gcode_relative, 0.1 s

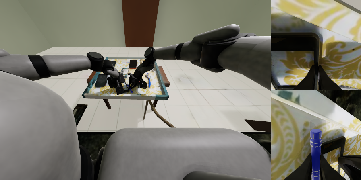R 439 95 24, -27 50 -82, -33 75 57, 10. L 449 184 13, 16 7 -98, -38 92 1, 5. Base. Camera 66 58 393, 69 0 -72, 0 -100 0

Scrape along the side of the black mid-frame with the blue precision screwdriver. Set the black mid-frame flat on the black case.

T1 G91 G1 X-2.2 Y-0.9 Z0.1 A0.0 B0.0 C0.0 S0.0
T2 G91 G1 X0.0 Y0.0 Z0.0 A0.0 B0.0 C0.0 S0.0
